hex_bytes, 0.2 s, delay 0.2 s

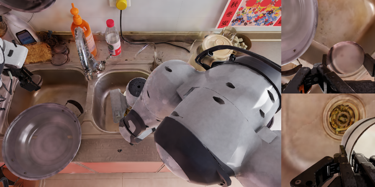R -7 900 359, -3 98 18, -18 -19 97, 9. L -389 664 370, 10 99 8, -58 0 81, 65. Camera 818, 1 90 44, 100 -1 0

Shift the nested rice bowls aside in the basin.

7BC84D8167D3806831FFF800800800800800800B6F
